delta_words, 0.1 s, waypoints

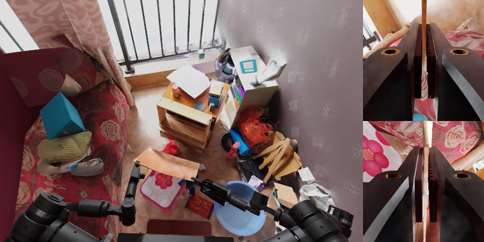R 76 1194 352, -79 33 53, 16 -71 68, 3. L -264 1183 448, -9 63 77, -30 72 -63, 3. Camera 1194, 0 84 54, 100 0 0

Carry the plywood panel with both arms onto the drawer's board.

R right 3 up 17 away 64 tipnear 3 cw 2 tipleft 1 close 3 L right 9 up 15 away 81 tipnear 4 cw 2 tipleft 1 close 3
